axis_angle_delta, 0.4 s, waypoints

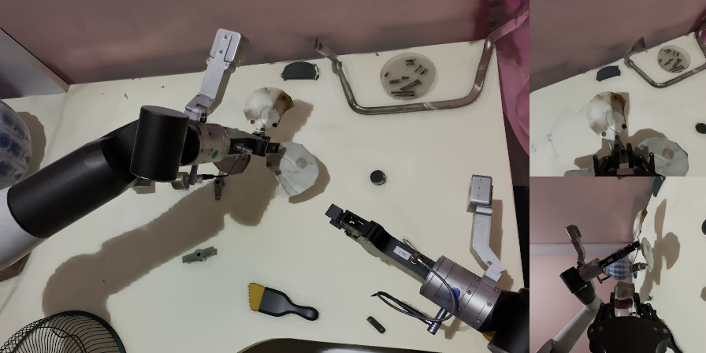R 330 -104 126, 49 87 0, 0 0 -100, 32. L 482 54 80, 48 -17 -86, -34 -94 0, 14. Camera 156 -195 700, 36 32 -87, 13 -95 -29

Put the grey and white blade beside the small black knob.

right position: 0.0 0.0 0.0; rotation: 0.66 0.21 0.73 0.1
left position: -4.3 -5.3 -3.4; rotation: -0.05 0.02 -1.00 9.6; gripper: 0.0
